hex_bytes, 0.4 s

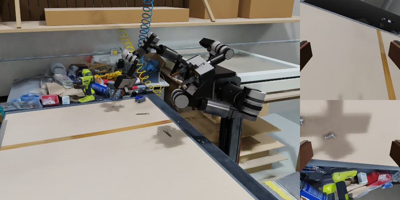R -222 636 1840, -48 85 22, -66 -18 -73, 73. L 133 369 1296, -87 36 -33, -44 -30 85, 74. Camera 757, 0 34 94, 100 0 0

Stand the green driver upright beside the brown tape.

3566EDB0977647C656002800800800800800800000
